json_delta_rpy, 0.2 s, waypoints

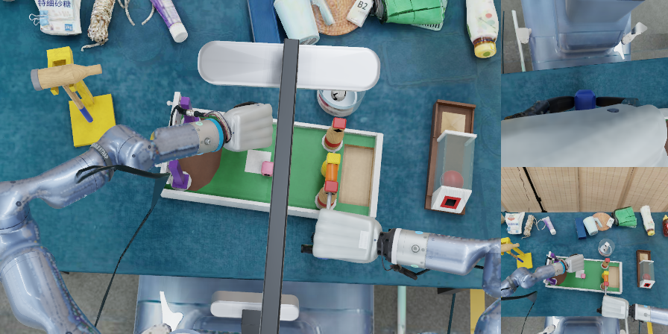R 209 -116 134, -16 20 -97, 8 98 19, 25, tips -6 96 114, -22 116 143, -25 79 89, -39 79 74, -58 82 68. L 444 50 77, 15 21 -97, 22 -96 -17, 40, tips 4 92 125, 24 125 145, 24 77 86, 39 75 74, 56 75 66. Camera 32 7 1244, 28 2 -96, 6 -100 0

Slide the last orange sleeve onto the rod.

{"right": {"position": {"x": -0.1, "y": 0.0, "z": 0.0}, "grip": 0.00, "thumb": {"thumb_x": -0.1, "thumb_y": -0.3, "thumb_z": 0.6}, "index": {"index_x": 0.0, "index_y": -0.7, "index_z": -0.2}, "middle": {"middle_x": 0.0, "middle_y": 0.0, "middle_z": -0.1}}, "left": {"position": {"x": -1.7, "y": 5.3, "z": -25.1}, "rotation": {"roll": -0.3, "pitch": 1.2, "yaw": 0.5}, "thumb": {"thumb_x": -0.2, "thumb_y": 0.6, "thumb_z": -0.7}, "index": {"index_x": 0.0, "index_y": -0.1, "index_z": 0.0}}}
